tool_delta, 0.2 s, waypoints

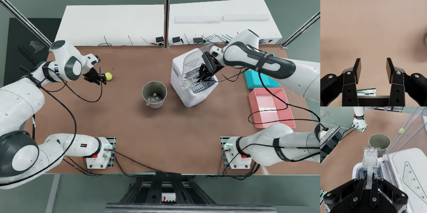R 243 756 442, -50 85 -17, -28 3 96, 19. L -416 793 442, 12 99 0, 99 -12 0, 45. Camera 1066, -1 95 32, 100 1 0

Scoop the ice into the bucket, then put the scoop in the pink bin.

R556484531488507514482 L500499500501501501499
